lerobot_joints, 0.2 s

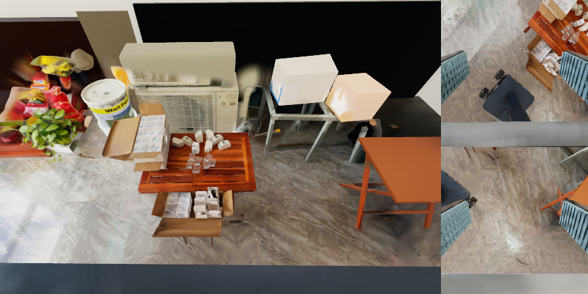R joints 49 -6 -114 101 120 -21, 350 -487 770, 30 1 -95, 64 -74 19, 84. L joints -51 -8 -113 80 -124 118, 344 504 762, 27 1 -96, 66 -73 18, 84. Torso joints 404. Base. Camera 112 2 1072, 65 0 -76, 1 -100 0
{"right_j1.pos": 49.0, "right_j2.pos": -6.4, "right_j3.pos": -114.0, "right_j4.pos": 101.3, "right_j5.pos": 119.9, "right_j6.pos": -21.1, "right_grip.pos": 100, "left_j1.pos": -51.3, "left_j2.pos": -7.9, "left_j3.pos": -113.4, "left_j4.pos": 79.5, "left_j5.pos": -124.3, "left_j6.pos": 118.0, "left_grip.pos": 100, "t1.pos": 404.0, "forward.pos": 0.0, "left.pos": 0.0, "turn_left.pos": 0.0}

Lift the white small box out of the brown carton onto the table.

{"right_j1.pos": 49.0, "right_j2.pos": -6.4, "right_j3.pos": -114.0, "right_j4.pos": 101.3, "right_j5.pos": 119.9, "right_j6.pos": -21.1, "right_grip.pos": 100, "left_j1.pos": -51.3, "left_j2.pos": -7.9, "left_j3.pos": -113.4, "left_j4.pos": 79.5, "left_j5.pos": -124.3, "left_j6.pos": 118.0, "left_grip.pos": 100, "t1.pos": 404.0, "forward.pos": 8.3, "left.pos": -5.1, "turn_left.pos": -0.1}
